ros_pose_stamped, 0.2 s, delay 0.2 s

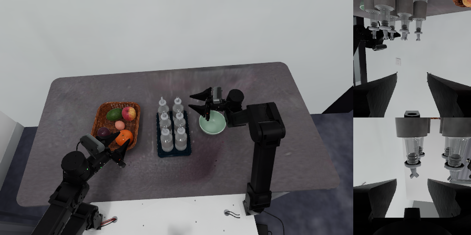R 434 -118 169, 22 97 5, -97 22 3, 49. L 243 161 245, 74 -65 -15, 65 75 -5, 49. Camera -93 -15 920, 51 -3 -86, -9 -100 -1
right_pose: {position: {x: 0.4344, y: -0.1180, z: 0.1686}, orientation: {x: -0.421, y: 0.545, z: 0.460, w: 0.560}}
right_gripper: {position: 0.0489}
left_pose: {position: {x: 0.2432, y: 0.1607, z: 0.2450}, orientation: {x: 0.249, y: 0.717, z: -0.246, w: 0.602}}
left_gripper: {position: 0.0494}

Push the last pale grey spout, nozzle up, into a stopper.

right_pose: {position: {x: 0.4269, y: -0.1446, z: 0.1975}, orientation: {x: -0.431, y: 0.532, z: 0.453, w: 0.571}}
right_gripper: {position: 0.0498}
left_pose: {position: {x: 0.2432, y: 0.1607, z: 0.2449}, orientation: {x: 0.249, y: 0.717, z: -0.246, w: 0.602}}
left_gripper: {position: 0.0495}
